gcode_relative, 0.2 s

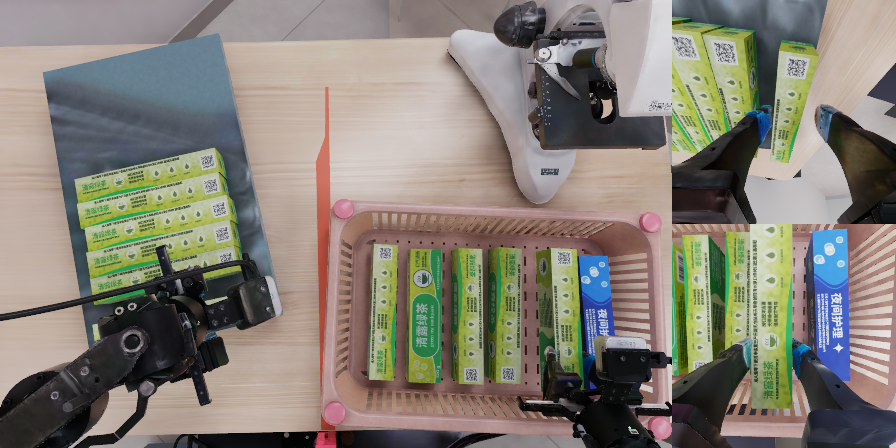R 197 -306 100, 53 -2 -85, -6 -100 -1, 27. L 261 142 144, 3 5 -100, -96 -28 -4, 40. Camera 292 -18 714, 13 -1 -99, -3 -100 0

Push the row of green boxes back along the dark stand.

T1 G91 G1 X0.7 Y0.1 Z22.6 A-0.2 B-0.3 C0.0 S0.0
T2 G91 G1 X-4.8 Y1.1 Z-0.8 A-1.5 B-2.4 C4.9 S80.3
